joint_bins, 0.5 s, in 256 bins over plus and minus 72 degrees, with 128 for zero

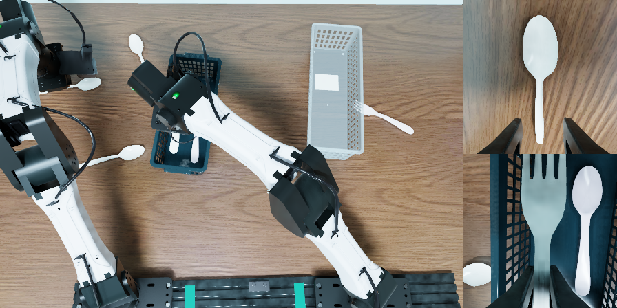R joints 50 138 129 -62 8 54, 372 146 106, 31 15 -94, -8 -98 -18, 11. L joints 19 140 126 -65 3 100, 493 427 80, 22 4 -97, -96 -18 -22, 30. Camera 14 26 909, 33 0 -95, 0 -100 0

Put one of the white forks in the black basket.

128 138 119 141 127 128 9 131 144 138 131 128 133 84
